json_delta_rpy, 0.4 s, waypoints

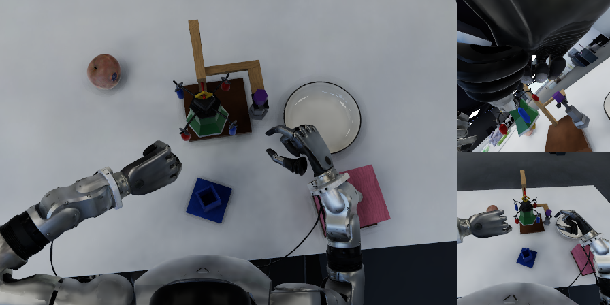R 289 -117 199, 22 89 -40, -87 -1 -50, 25, tips -12 -78 136, -11 -115 134, 0 -77 86, 15 -79 83, 27 -83 74. L 262 87 199, 60 3 -80, 11 -99 4, 27, tips 0 76 133, -3 118 132, 6 81 80, 21 84 75, 35 84 71. Camera 69 -38 956, 26 0 -97, -1 -100 0

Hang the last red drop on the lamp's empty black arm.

{"right": {"position": {"x": -0.1, "y": 0.1, "z": 0.1}, "grip": 0.32, "thumb": {"thumb_x": 0.2, "thumb_y": -0.8, "thumb_z": -0.3}, "index": {"index_x": 0.0, "index_y": 0.1, "index_z": 0.0}}, "left": {"position": {"x": 9.2, "y": 71.2, "z": -31.6}, "rotation": {"roll": 1.1, "pitch": -1.5, "yaw": 0.7}, "grip": 0.36, "thumb": {"thumb_x": 0.1, "thumb_y": 0.3, "thumb_z": -0.1}, "index": {"index_x": 0.1, "index_y": -0.4, "index_z": -0.1}, "middle": {"middle_x": -0.1, "middle_y": 0.1, "middle_z": -0.3}, "ring": {"ring_x": 0.0, "ring_y": 0.0, "ring_z": 0.1}}}
